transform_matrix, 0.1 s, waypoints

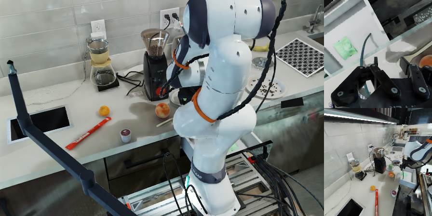R 328 -120 92, 5 -4 -100, 53 84 -1, 51. Camera -576 432 966, 71 -31 -64, -41 -91 0
matrix: -0.844 0.535 0.047 0.328 0.533 0.845 -0.041 -0.120 -0.062 -0.010 -0.998 0.092; gripper: 0.051

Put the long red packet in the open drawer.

matrix: -0.771 0.633 0.068 0.349 0.634 0.773 -0.019 -0.030 -0.064 0.028 -0.998 0.101
